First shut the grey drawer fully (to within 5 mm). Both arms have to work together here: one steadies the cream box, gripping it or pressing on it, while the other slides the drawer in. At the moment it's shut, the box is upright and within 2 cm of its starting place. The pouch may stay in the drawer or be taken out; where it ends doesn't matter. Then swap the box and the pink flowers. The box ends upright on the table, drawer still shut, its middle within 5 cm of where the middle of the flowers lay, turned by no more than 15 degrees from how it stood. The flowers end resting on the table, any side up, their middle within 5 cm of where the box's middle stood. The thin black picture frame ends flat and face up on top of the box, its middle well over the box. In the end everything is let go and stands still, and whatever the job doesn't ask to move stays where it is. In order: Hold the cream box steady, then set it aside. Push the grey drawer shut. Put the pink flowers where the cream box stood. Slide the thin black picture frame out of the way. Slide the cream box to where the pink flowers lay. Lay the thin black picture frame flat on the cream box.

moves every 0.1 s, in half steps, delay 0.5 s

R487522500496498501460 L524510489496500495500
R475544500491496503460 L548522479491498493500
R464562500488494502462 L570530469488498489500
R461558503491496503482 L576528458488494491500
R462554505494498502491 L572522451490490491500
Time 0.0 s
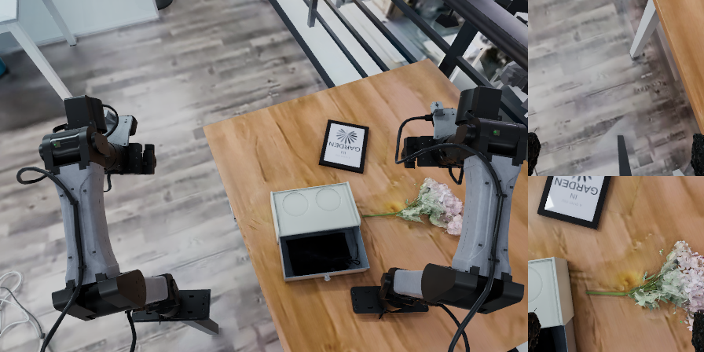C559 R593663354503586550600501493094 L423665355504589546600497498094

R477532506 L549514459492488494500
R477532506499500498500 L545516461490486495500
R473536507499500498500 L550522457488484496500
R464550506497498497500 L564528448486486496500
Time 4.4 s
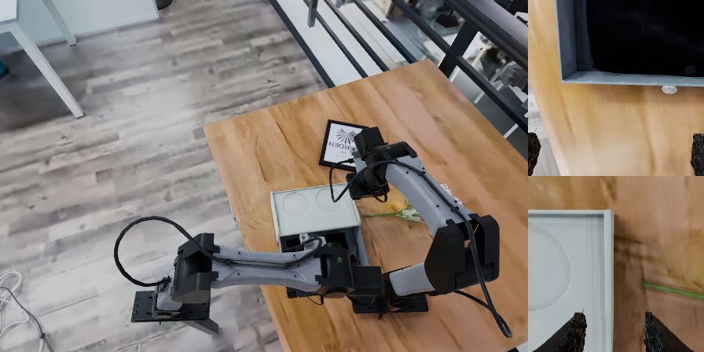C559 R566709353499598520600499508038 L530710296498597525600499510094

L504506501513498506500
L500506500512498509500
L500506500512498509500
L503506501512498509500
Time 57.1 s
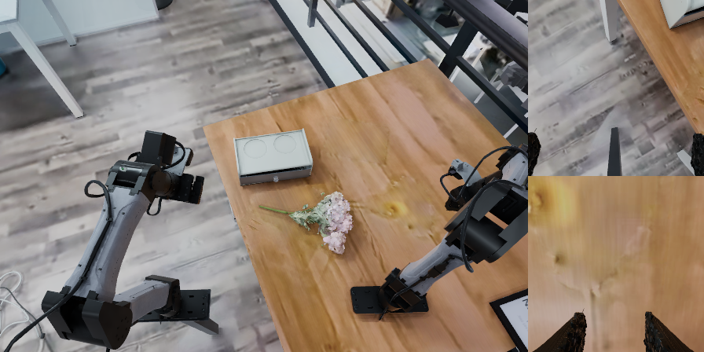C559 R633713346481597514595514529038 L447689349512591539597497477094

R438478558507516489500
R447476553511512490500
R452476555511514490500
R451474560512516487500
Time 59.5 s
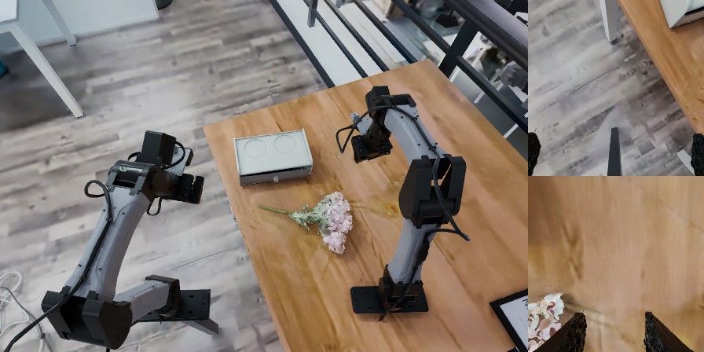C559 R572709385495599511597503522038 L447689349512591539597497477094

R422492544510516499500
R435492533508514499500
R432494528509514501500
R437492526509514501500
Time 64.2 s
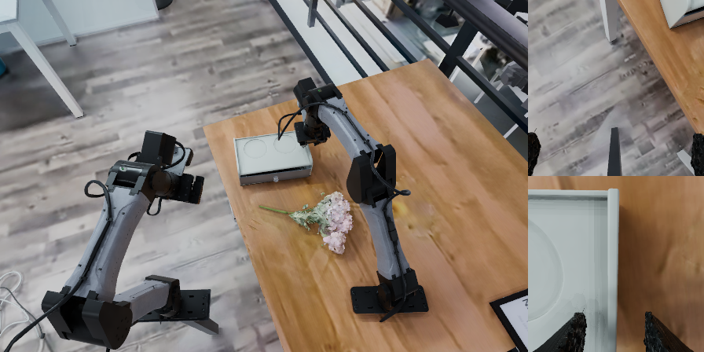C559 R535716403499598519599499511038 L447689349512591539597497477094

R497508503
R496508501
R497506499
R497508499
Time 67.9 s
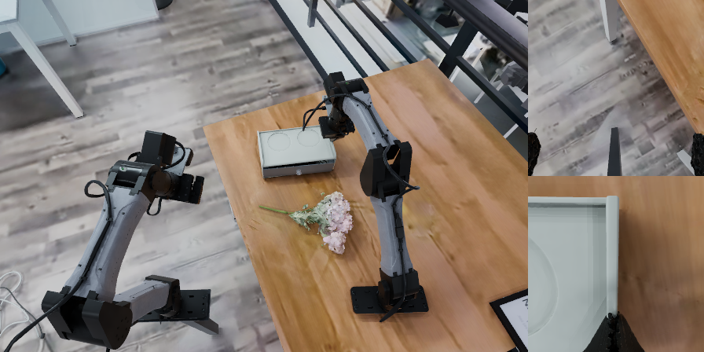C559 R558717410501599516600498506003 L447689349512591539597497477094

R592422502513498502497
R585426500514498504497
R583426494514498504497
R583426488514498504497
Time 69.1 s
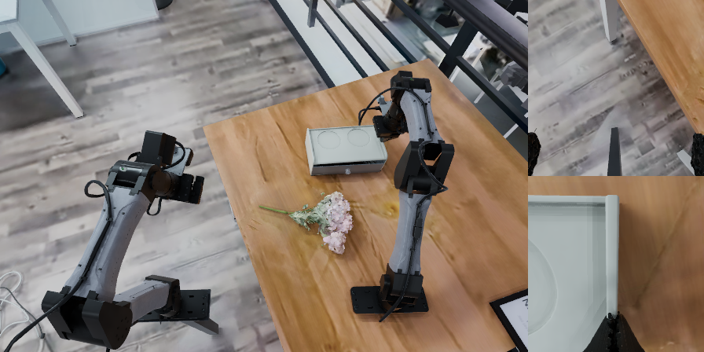C559 R598718408501599512600499502003 L447689349512591539597497477094

R571418456521498499497
R565420456521496499497
R562418453521496499497
R558420448521496499497
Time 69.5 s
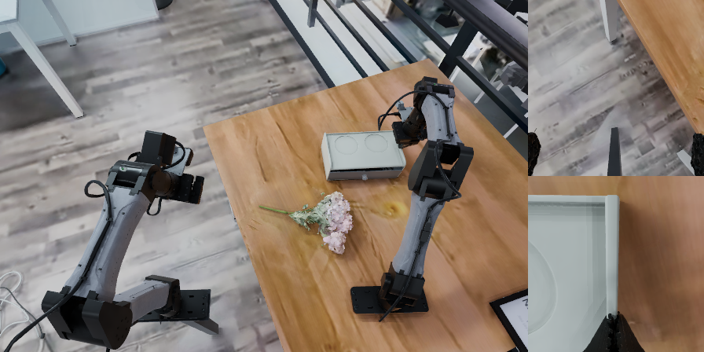C559 R612718401501599510600499499003 L447689349512591539597497477094

R553420445521496499497
R550420442523496498497
R547420441523496498497
R541422443522494496497
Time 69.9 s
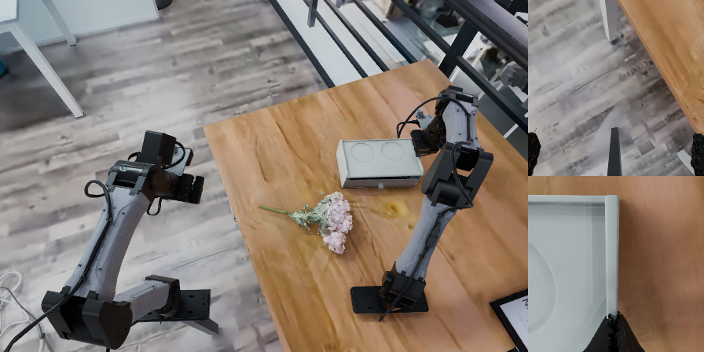C559 R625718391501599510600500497003 L447689349512591539597497477094

R538424440522494496497
R534422439522494496497
R531424438522494496497
R529428437523496498497
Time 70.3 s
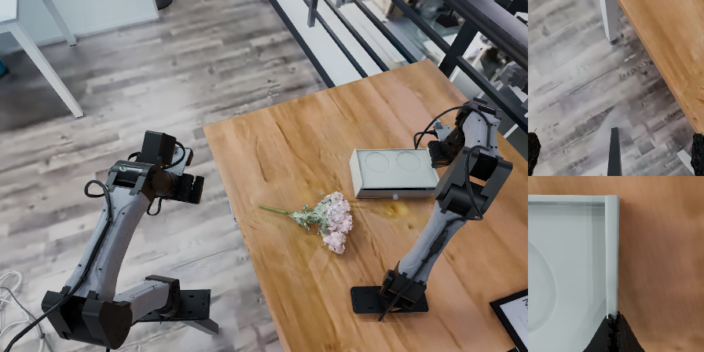C559 R635718379500600510600500495003 L447689349512591539597497477094

R523428439523496498497
R516430448522494496497
R503430473522492496497
R494440489522492496497
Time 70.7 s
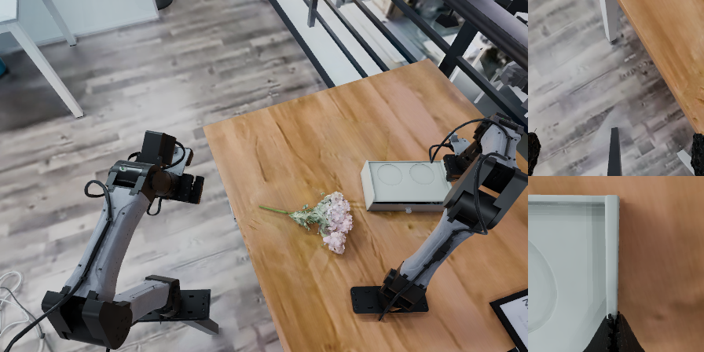C559 R641718368500600510600500494003 L447689349512591539597497477094

R493452498523492498497
R492450503523494498497
R492462503518494498497
R492472503516496498497
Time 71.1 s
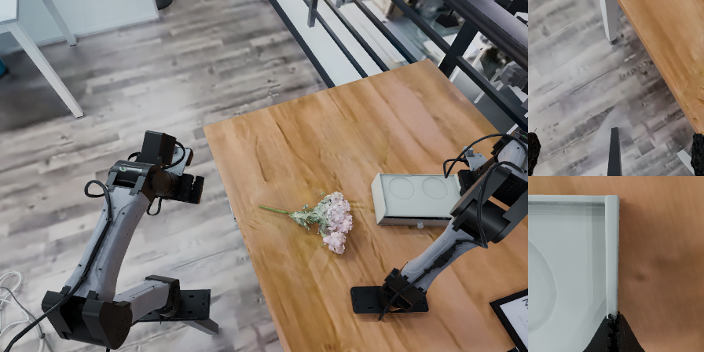C559 R647718355500599510600500492003 L447689349512591539597497477094

R494478502516496498497
R494480502515496499497
R494486500511496502497
R493490498510496503497
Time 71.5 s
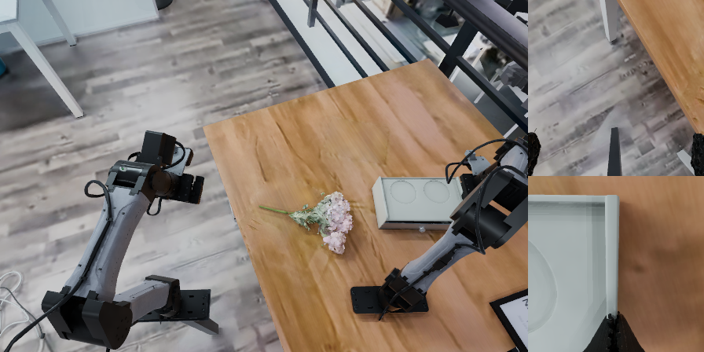C559 R647718354501599513600500493003 L447689349512591539597497477094

R492496496510496503497
R494500494509496501497
R493500492507496502497
R493500492503496503497
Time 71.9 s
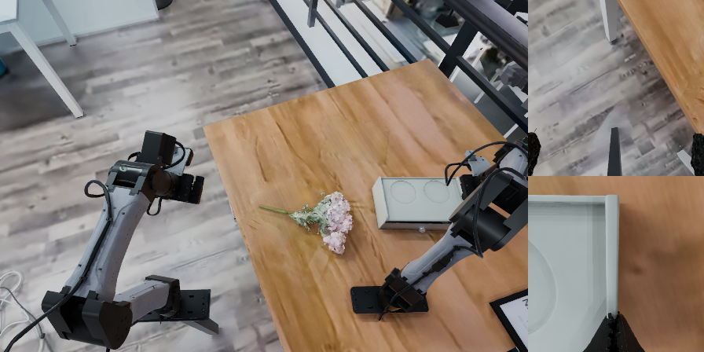C559 R647718354502599516600499493003 L447689349512591539597497477094

R493500492
R493500492
R493500492
R493500492
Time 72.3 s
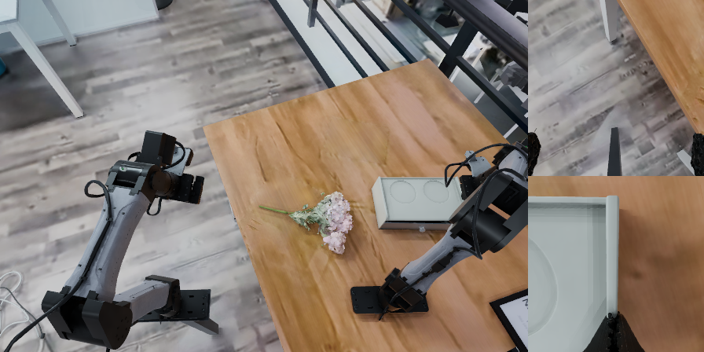C559 R647719354503598519600498494003 L447689349512591539597497477094

R493500492
R493500492
R493500492
R493500492
R493500492
R493500492
R493500492
R493500492
R493500492501496504540
R493498492501496504540
R490496491499496504530
R482496491498496505505
R482470491498498505521
R482444491498498505519
R489428474505508509510
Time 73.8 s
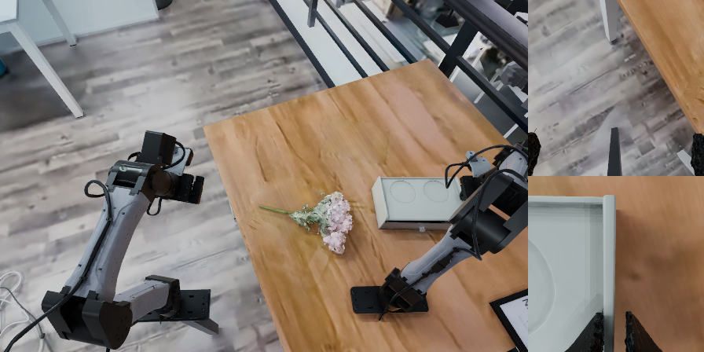C559 R648719354504598521600498494028 L447689349512591539597497477094

R503412467517518505500
R514416450527532503500
R519418440533540503500
R512434438534544505500
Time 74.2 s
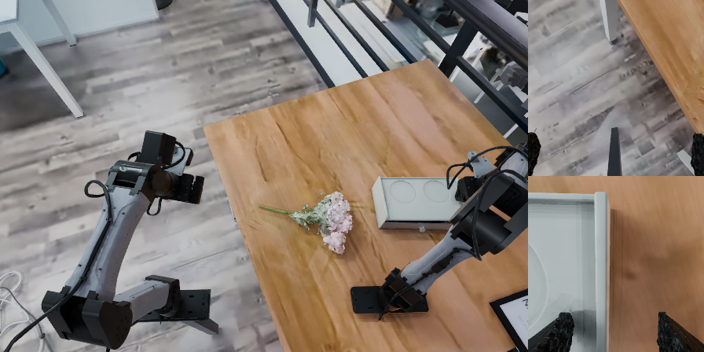C559 R647719353501598519600500494063 L447689349512591539597497477094

R512448445536546506500
R512456451538548506500
R520456455539548503500
R529452456540548499500
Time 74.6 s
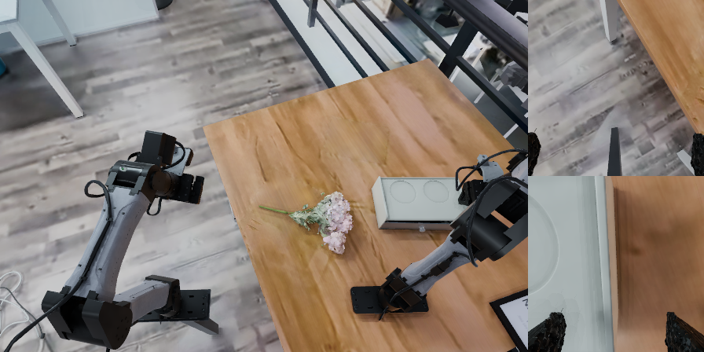C559 R648714346499597524599504486063 L447689349512591539597497477094

R531452457541548496500
R532456453540548494500
R531456451540548494500
R534456448540546494500
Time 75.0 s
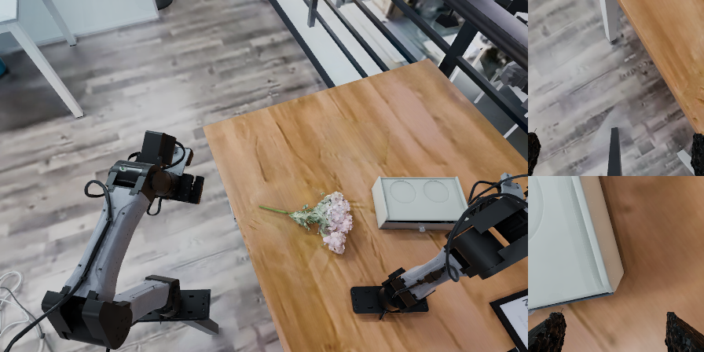C559 R646712332498594535592516464063 L447689349512591539597497477094

R536458447538546495500
R533460444538546493500
R531460443536544494500
R530460441536544494500
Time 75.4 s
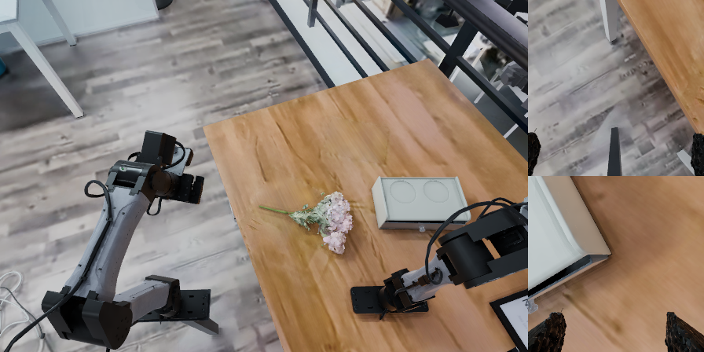C559 R646713320505587550576529442063 L447689349512591539597497477094

R532460440535544492500
R530464441536544494500
R529466439534544494500
R531468438534544494500
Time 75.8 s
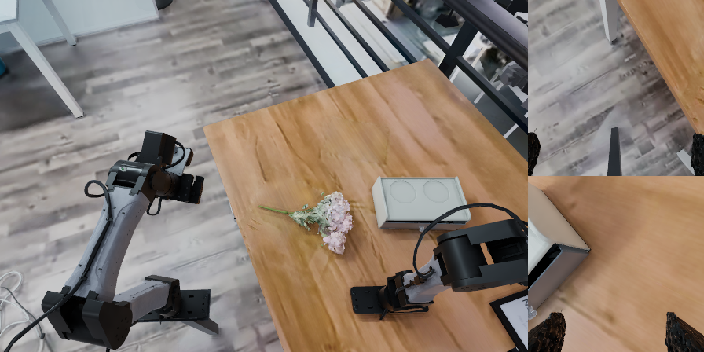C559 R647714310513580558560540431063 L447689349512591539597497477094

R530474436533544497500
R528480435534544499500
R528482435534544501500
R526482436534544501500
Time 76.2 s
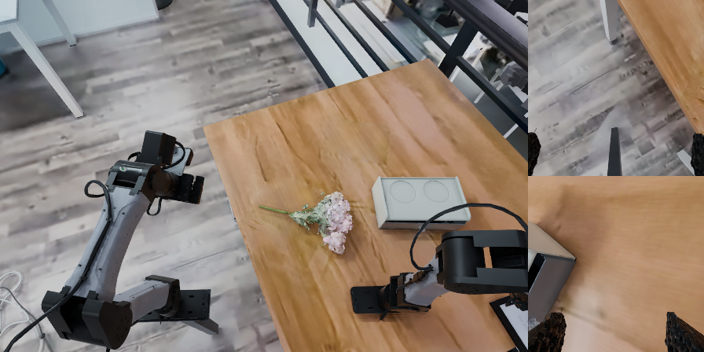C559 R648714298528570565538554425063 L447689349512591539597497477094

R526482436532544499500
R525484434532546499500
R527486433532546499500
R527488433532546501500
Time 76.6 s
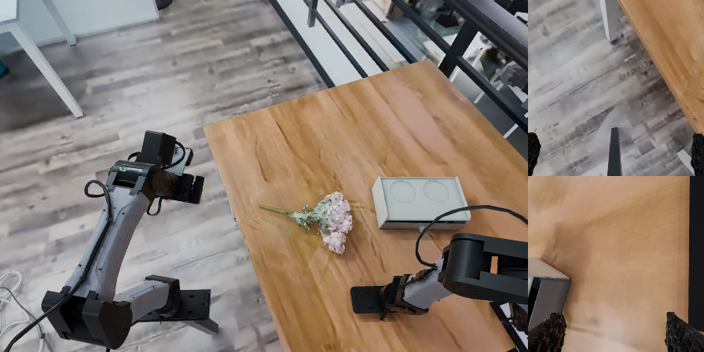C559 R649715288542562566518566427063 L447689349512591539597497477094

R527490431532546501500
R527492431530546500500
R528494431530548500500
R528498431530548500500
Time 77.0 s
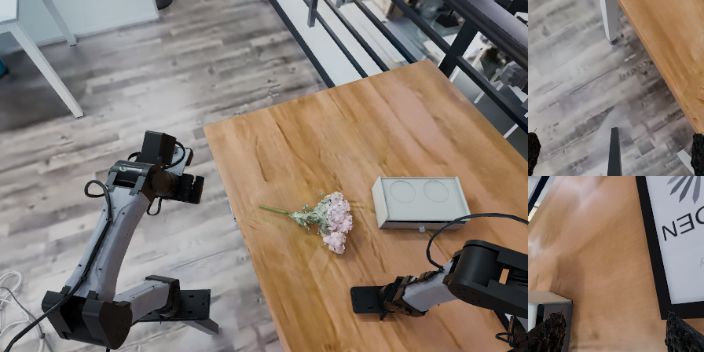C559 R649717279555555563498577436063 L447689349512591539597497477094

R530502428530548500500
R530502428525544500500
R530500434522540496500
R530494441517532494500
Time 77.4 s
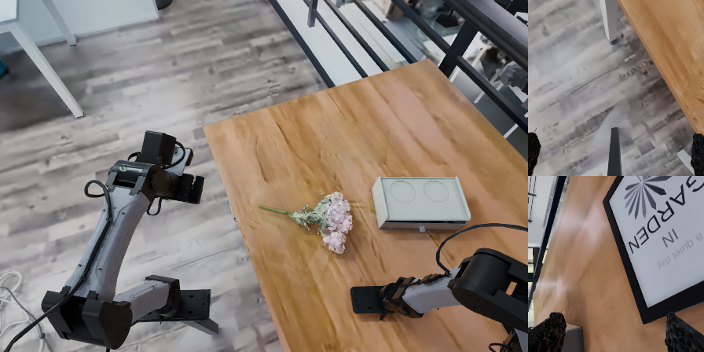C559 R650720272565550558481584449063 L447689349512591539597497477094

R528486452510524492500
R525482457507520491500
R523482462506516492500
R519486464506516492500
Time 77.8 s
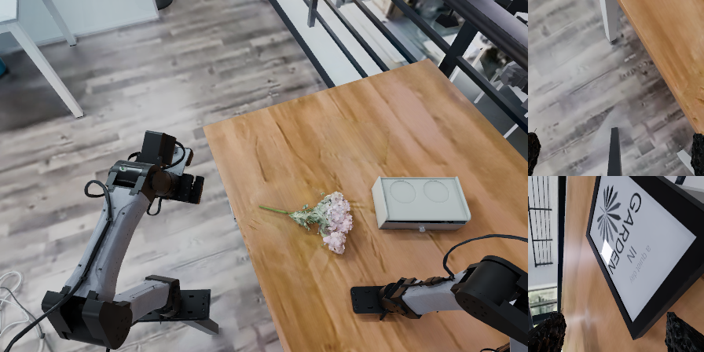C559 R651725265575547547463588471063 L447689349512591539597497477094

R520486465504514492500
R518486466504514492500
R520486465503512490500
R518486466501512491500
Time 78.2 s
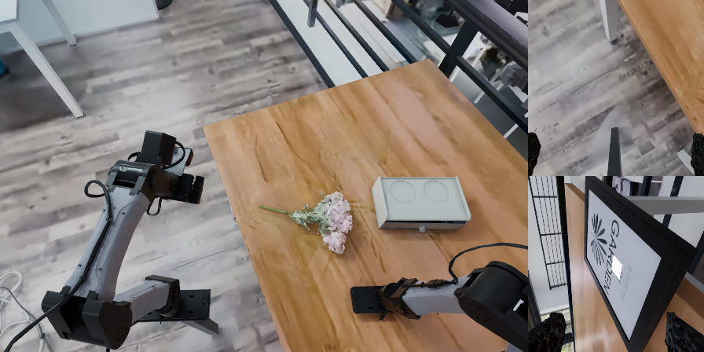C559 R652727262579545542459589480063 L447689349512591539597497477094

R516482473499508490500
R515476478497506491500
R515474478495504491500
R516476479495502491500
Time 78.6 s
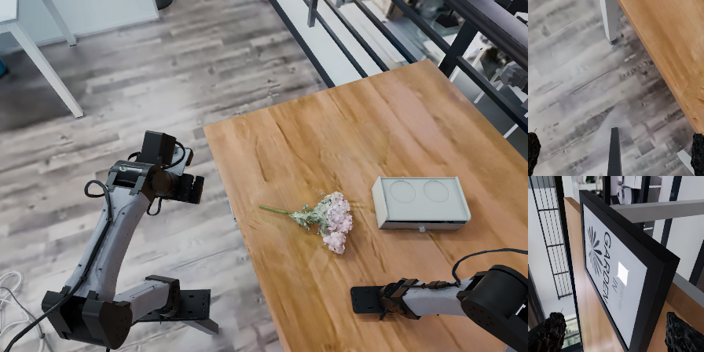C559 R653729260581545539457589487063 L447689349512591539597497477094

R514474480494502489500
R514476480495502491500
R513478483495500491500
R511480488495500493500
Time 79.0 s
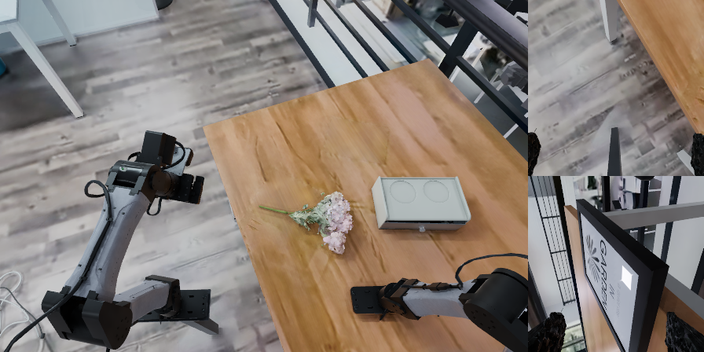C559 R653730259582544537456589490063 L447689349512591539597497477094

R507484491496500495500
R505490496
R503492497
R501492497
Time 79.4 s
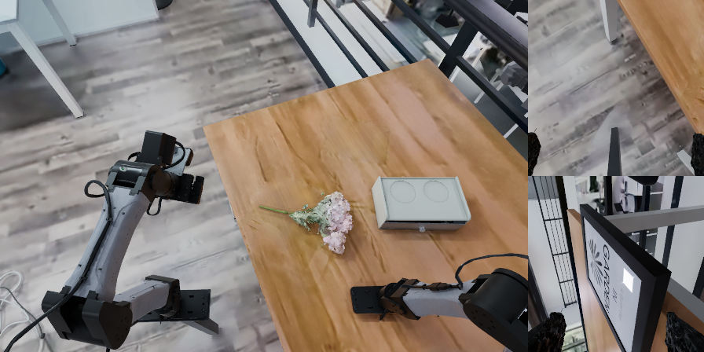C559 R654729258583543536457590491063 L447689349512591539597497477094

R502494499
hold
hold
hold
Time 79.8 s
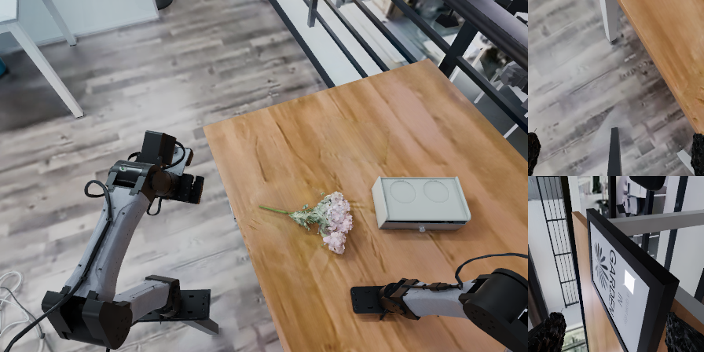C559 R655728257584542535459591490063 L447689349512591539597497477094

hold
R499524503502498493500
R499546503506500487500
R500568506510498481500
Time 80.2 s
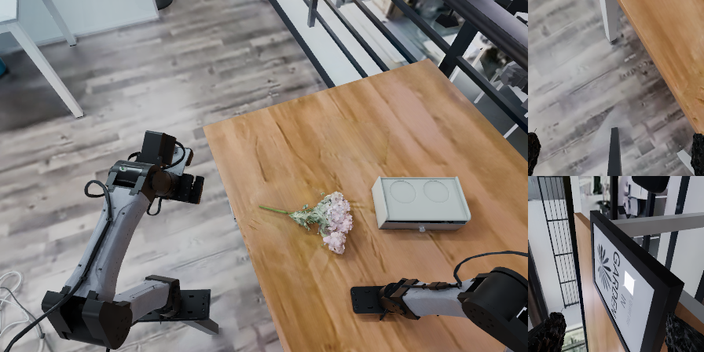C559 R655727256584542535460591489063 L447689349512591539597497477094

R498580513517498481500
R502560512512498481500
R513530512508496476500
R518514515508494474500
R520510521508492476500
R512508521507494485500
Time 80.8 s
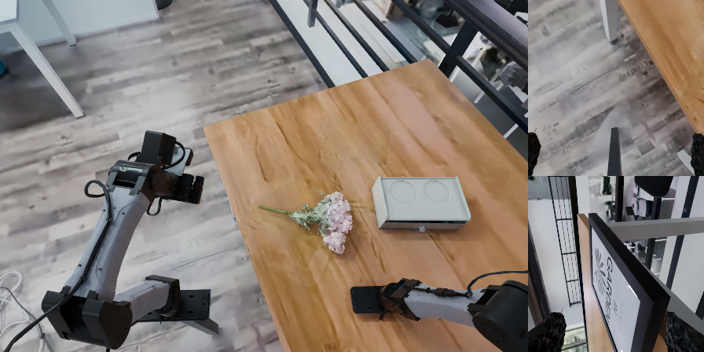C559 R656733256586535536465593491063 L447689349512591539597497477094

R511502524506492487500
R510500522506494487500
R511510524509494490500
R513512525509494490500
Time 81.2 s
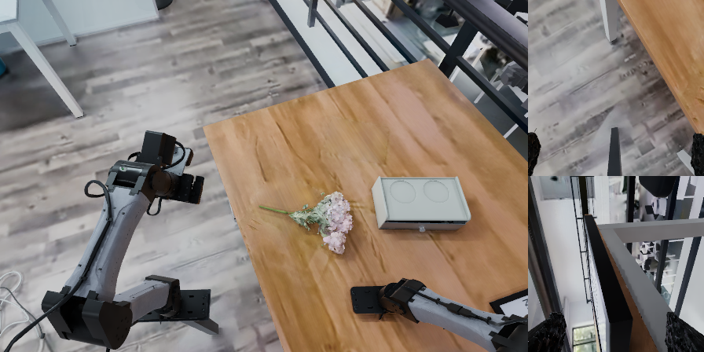C559 R658739256589524538475597497063 L447689349512591539597497477094

R516506520507494489500
R511502513503496490500
R504504511
R500512511
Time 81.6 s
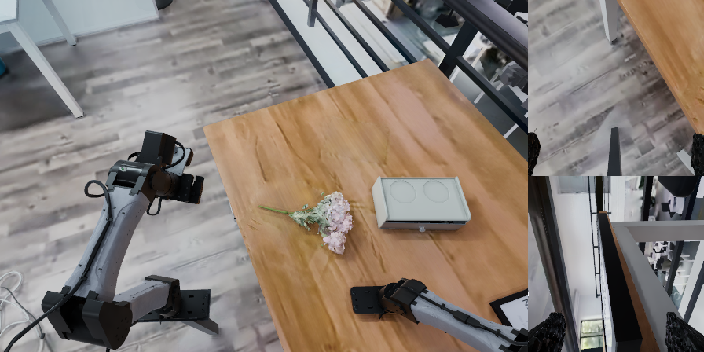C559 R661739258590515542484599500063 L447689349512591539597497477094

R498518511
R497516510
R500510506
R501504502
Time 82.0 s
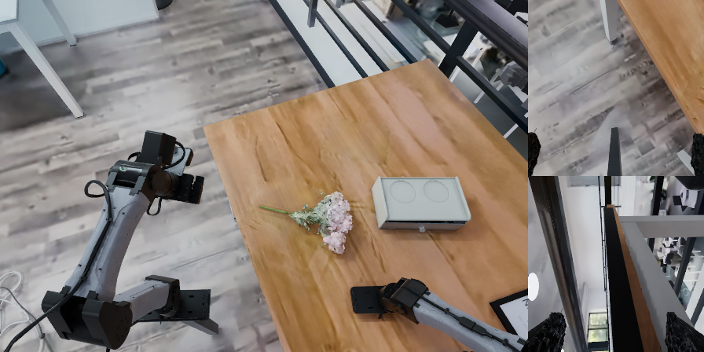C559 R663738259589510545489599500063 L447689349512591539597497477094

hold
hold
hold
hold
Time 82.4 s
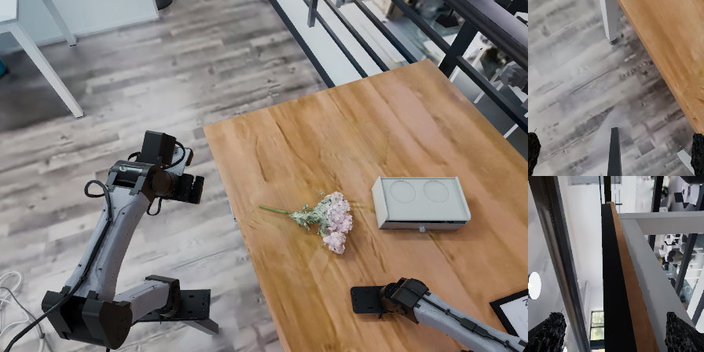C559 R663740260589510545488599502063 L447689349512591539597497477094

R499500498497502499460
R499500498497502499460
R499500498497502499460
R499500498497502499475
R500500500498500501485
